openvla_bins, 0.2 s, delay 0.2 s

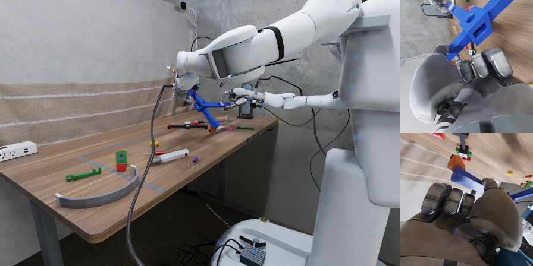R 131 -153 1187, -76 62 19, 59 78 -20, 25, tips -48 -145 233, -46 -178 233, -20 -142 134, 1 -143 131, 21 -149 123. L -32 -193 1044, 67 1 74, -60 60 53, 16, tips -62 152 217, -63 179 218, -32 149 122, -11 151 120, 9 157 112. Camera 329, 0 -96 -27

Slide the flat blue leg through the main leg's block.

128 128 128 128 128 128 0 128 128 128 128 128 128 128 128 128 128 128 128 128 128 128 127 129 128 128 128 128 0 128 128 128 128 128 128 128 128 128 128 128 128 128 128 128
